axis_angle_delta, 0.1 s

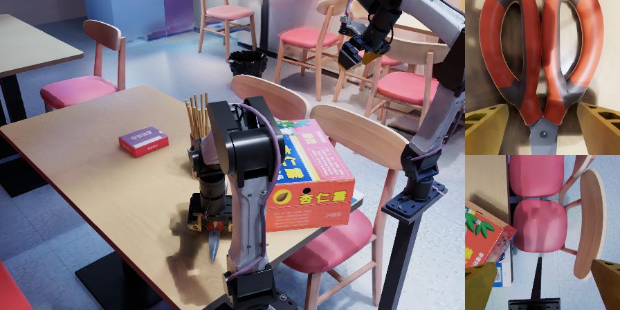R 274 -357 294, 44 -1 -90, -2 -100 0, 94. L 263 179 13, 17 -17 -97, -69 -73 1, 67. Camera -406 728 729, 64 -58 -51, -67 -74 0

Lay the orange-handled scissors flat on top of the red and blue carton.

right position: 0.0 0.0 0.0
left position: -0.2 0.1 -0.3; rotation: 0.69 0.72 0.07 0.6; gripper: 2.5
